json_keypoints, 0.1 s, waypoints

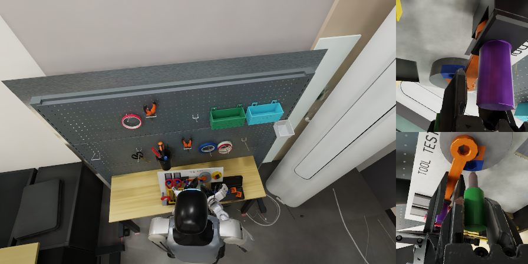R 253 -32 197, 76 43 -48, -29 -43 -86, 19. L 299 3 191, 87 -40 -28, 37 14 92, 14. Camera -149 -17 1328, 57 2 -82, 4 -100 0
{"right": {"points": [161.1, -83.6, 253.9, 258.5, -23.4, 213.3, 247.2, -40.0, 180.1]}, "left": {"points": [195.1, 52.0, 224.9, 305.6, 5.9, 206.5, 293.3, 1.0, 175.5]}}

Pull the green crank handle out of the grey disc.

{"right": {"points": [166.6, -81.9, 251.8, 262.5, -24.5, 206.0, 254.8, -35.4, 183.8]}, "left": {"points": [193.8, 51.9, 224.9, 302.6, 6.1, 201.1, 295.5, 2.9, 182.8]}}
